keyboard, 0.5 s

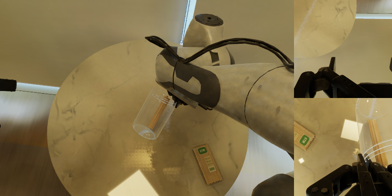R 101 800 383, -14 97 -18, -78 1 62, 5. L -376 569 329, 6 89 46, -99 0 12, 88. Camera 969, 0 89 45, 100 0 0

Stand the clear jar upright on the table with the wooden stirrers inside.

R> d9 r9 w12 i22 l16 x5
